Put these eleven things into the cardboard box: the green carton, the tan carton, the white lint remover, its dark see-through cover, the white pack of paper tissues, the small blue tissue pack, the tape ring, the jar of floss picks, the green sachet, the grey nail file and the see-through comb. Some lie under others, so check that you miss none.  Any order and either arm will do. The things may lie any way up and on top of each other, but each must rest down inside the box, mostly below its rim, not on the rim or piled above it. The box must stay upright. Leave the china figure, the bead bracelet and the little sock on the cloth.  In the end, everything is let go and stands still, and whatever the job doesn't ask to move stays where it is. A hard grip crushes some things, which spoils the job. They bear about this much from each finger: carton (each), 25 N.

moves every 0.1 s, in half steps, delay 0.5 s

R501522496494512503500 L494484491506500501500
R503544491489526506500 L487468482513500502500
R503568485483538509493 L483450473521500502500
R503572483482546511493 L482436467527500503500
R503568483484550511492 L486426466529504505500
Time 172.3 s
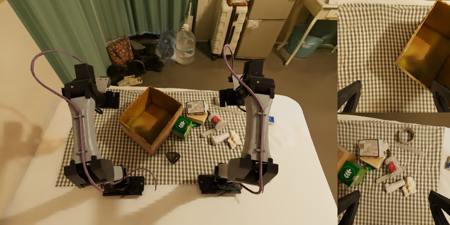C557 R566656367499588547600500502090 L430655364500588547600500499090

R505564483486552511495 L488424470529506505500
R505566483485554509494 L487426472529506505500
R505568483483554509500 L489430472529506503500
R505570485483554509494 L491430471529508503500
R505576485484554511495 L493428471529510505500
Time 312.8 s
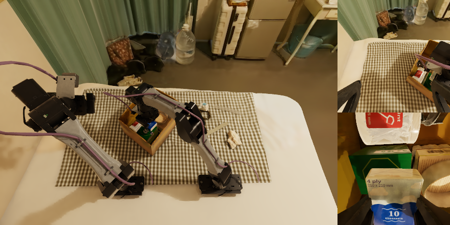C557 R469707367500600495561504579045 L418625347496559581600505502090

R496502489495494507500
R494492491497494507500
R494488489497494507514
R494484489497496507513
R496482489497496507508
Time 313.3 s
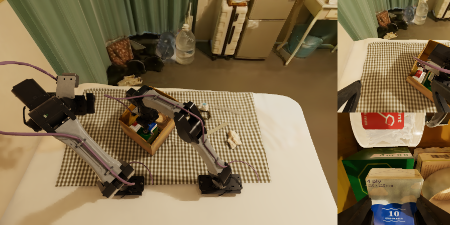C557 R469712367500600495560504580045 L418625347496559581600505502090

R496482489495496507500
R498482486495496505500
R498482488497496505500
R501482492
R501482494
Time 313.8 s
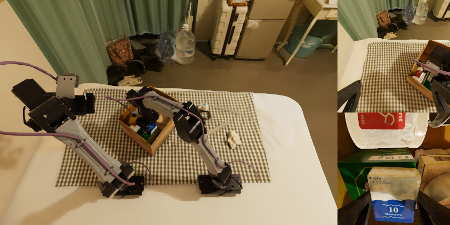C557 R469713367500600495560504580057 L418625347496559581600505502090

R501482494
R501484496
R500484498
R500484500
R498488500
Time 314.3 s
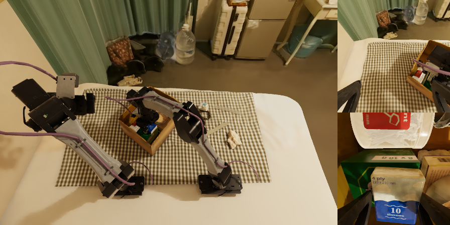C557 R468713366499600493558506581057 L418625347496559581600505502090

R498494500
hold
hold
R501474504500502502500
R501446506503506504500
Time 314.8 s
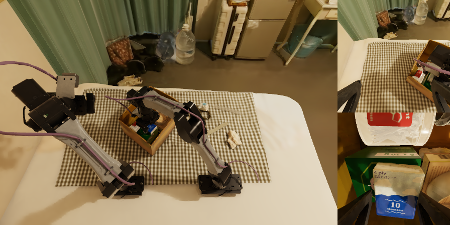C557 R469711366498600493558507581057 L418625347496559581600505502090

R502404510508516509500
R505378515511526514500
R524380512511534518500
R540396509511538518500
R558436508504548509500
R561472509498554500500
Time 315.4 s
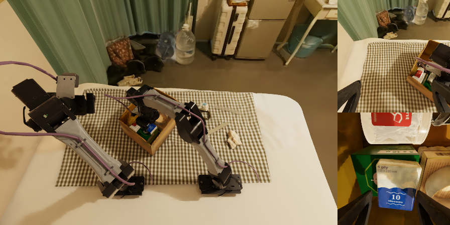C557 R468705366497600494558507581057 L418625347496559581600505502090

R565502513493558495500
R573516513490560492500
R584512515492562491500
R587502521495562495500
R589498521497560494500
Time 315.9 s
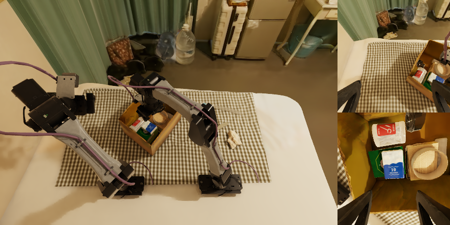C557 R476684366486599504575509565057 L418625347496559581600505502090

R589502519497560494500
R588508517497558492495
R590512516496558491495
R590518516496560491500
R592522516496560491500
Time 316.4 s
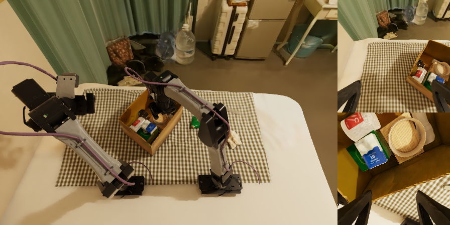C557 R492685367490599501592509538057 L418625347496559581600505502090

R590526516498558490500
R587530521501556492500
R583536524503554493500
R583540524505554493500
R580546524505554495500
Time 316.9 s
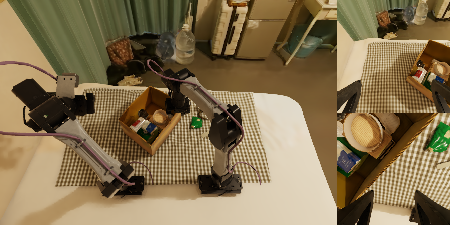C557 R512687366494600497600506500053 L418625347496559581600505502090

R578548527507552495500
R576552527507552495500
R576554527507550495500
R576554527507550493500
R576554529507550493500
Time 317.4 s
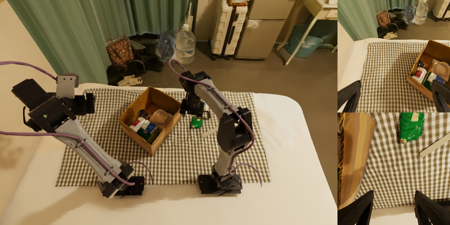C557 R528692366496600496596503471053 L418625347496559581600505502090

R576554529507550493495
R578556527507550493495
R557540522507536493500
R553540521507532493500
R551538521505530493500
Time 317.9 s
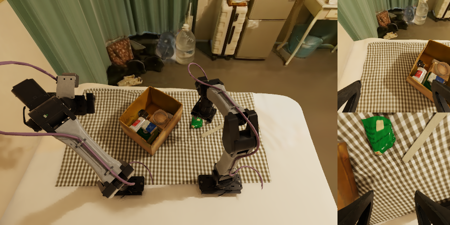C557 R544703366495600496581501441052 L418625347496559581600505502090

R554542517503532491500
R545534514501526492500
R537534512501522492500
R534536510499520492500
R536538508497520492500
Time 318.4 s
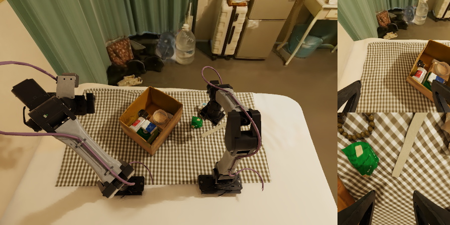C557 R552709367495600498568502426049 L418625347496559581600505502090

R538536507497520492500
R534536506495518493500
R531536505495516493500
R531536503495516493500
R531536503495516493500
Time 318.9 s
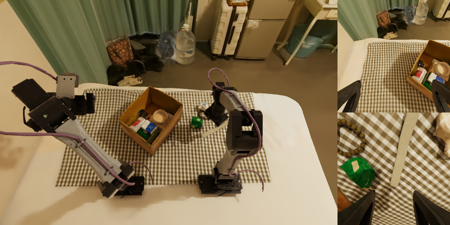C557 R558712368496600501558503419049 L418625347496559581600505502090

R527532501495512493500
R523528502495510493500
R518526501495508493500
R518524501495508493500
R518526499495506493500
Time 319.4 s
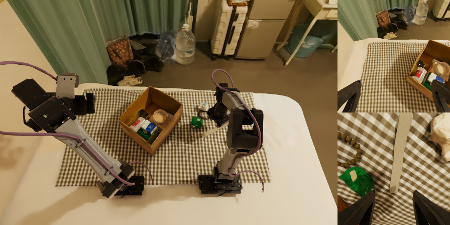C557 R561714369496600502552503415049 L418625347496559581600505502090

R518524499495506493500
R516522499495506495500
R510512500497504496500
R506504501
hold
